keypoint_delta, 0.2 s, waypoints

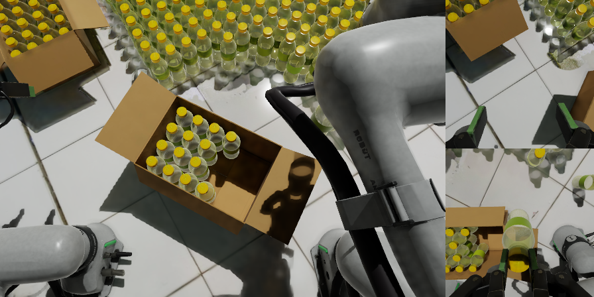R 204 499 233, 1 100 1, 89 -1 -46, 30. L -486 555 296, 3 90 44, 100 -4 1, 90. Camera 925, -3 96 28, 100 3 0

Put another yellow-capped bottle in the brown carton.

R410486472524499482470499510
